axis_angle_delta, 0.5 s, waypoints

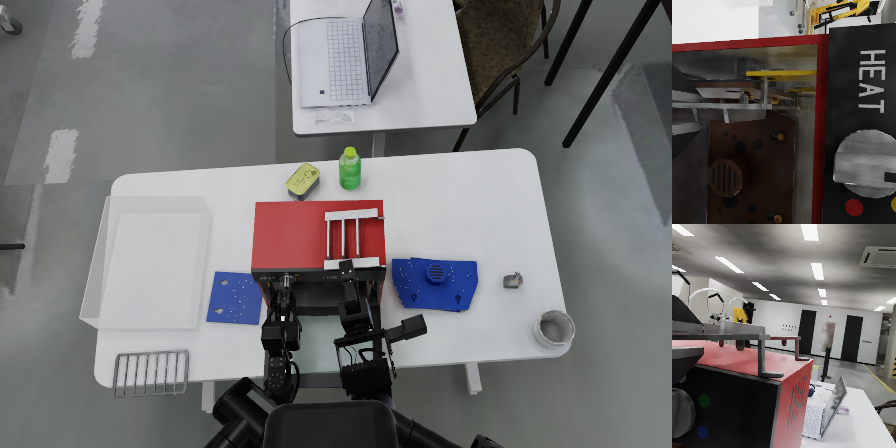R 461 -43 310, 99 12 -2, -1 -15 -99, 12. L 473 102 128, 98 -5 -17, -4 -100 3, 16. Camera 49 -25 1329, 45 0 -89, -5 -100 -2

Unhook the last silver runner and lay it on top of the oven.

right position: -2.1 -0.3 0.1; rotation: 0.68 -0.48 -0.55 0.2; gripper: 1.1
left position: 1.2 -0.2 0.4; rotation: -1.00 0.01 0.02 6.4; gripper: 0.0
